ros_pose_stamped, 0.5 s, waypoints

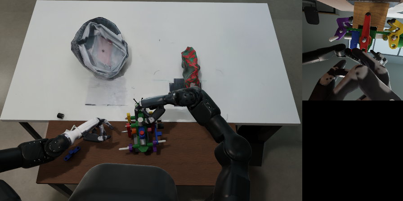R 452 16 175, -79 57 -23, 57 82 3, 19, tips -74 91 151, -80 134 160, -83 101 130, -110 121 131, -96 103 84. L 424 128 126, -8 -100 5, 99 -8 -9, 27, tips 65 98 154, 69 146 160, 74 111 130, 101 133 132, 88 112 84. Camera 28 -40 1102, 49 2 -87, 5 -100 1
right_pose: {position: {x: 0.4524, y: 0.0165, z: 0.1746}, orientation: {x: -0.227, y: -0.751, z: -0.199, w: 0.587}}
right_gripper: {position: 0.0195}
right_thumb: {thumb_x: -0.0739, thumb_y: 0.0910, thumb_z: 0.1511}
right_index: {index_x: -0.0802, index_y: 0.1337, index_z: 0.1602}
right_middle: {middle_x: -0.0827, middle_y: 0.1015, middle_z: 0.1296}
right_ring: {ring_x: -0.1103, ring_y: 0.1209, ring_z: 0.1308}
right_little: {little_x: -0.0965, little_y: 0.1033, little_z: 0.0844}
left_pose: {position: {x: 0.4238, y: 0.1282, z: 0.1255}, orientation: {x: 0.487, y: 0.490, z: -0.552, w: 0.467}}
left_gripper: {position: 0.0266}
left_thumb: {thumb_x: 0.0651, thumb_y: 0.0976, thumb_z: 0.1543}
left_index: {index_x: 0.0693, index_y: 0.1461, index_z: 0.1596}
left_middle: {middle_x: 0.0738, middle_y: 0.1109, middle_z: 0.1301}
left_ring: {ring_x: 0.1012, ring_y: 0.1327, ring_z: 0.1322}
left_little: {little_x: 0.0884, little_y: 0.1117, little_z: 0.0836}

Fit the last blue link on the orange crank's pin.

right_pose: {position: {x: 0.4524, y: 0.0154, z: 0.1726}, orientation: {x: -0.231, y: -0.750, z: -0.194, w: 0.588}}
right_gripper: {position: 0.0000}
right_thumb: {thumb_x: -0.0740, thumb_y: 0.0904, thumb_z: 0.1512}
right_index: {index_x: -0.0802, index_y: 0.1336, index_z: 0.1602}
right_ring: {ring_x: -0.1103, ring_y: 0.1208, ring_z: 0.1308}
left_pose: {position: {x: 0.4185, y: 0.1573, z: 0.1433}, orientation: {x: 0.626, y: 0.394, z: -0.547, w: 0.392}}
left_gripper: {position: 0.0324}
left_thumb: {thumb_x: 0.0650, thumb_y: 0.0979, thumb_z: 0.1542}
left_index: {index_x: 0.0692, index_y: 0.1454, index_z: 0.1595}
left_middle: {middle_x: 0.0737, middle_y: 0.1109, middle_z: 0.1300}
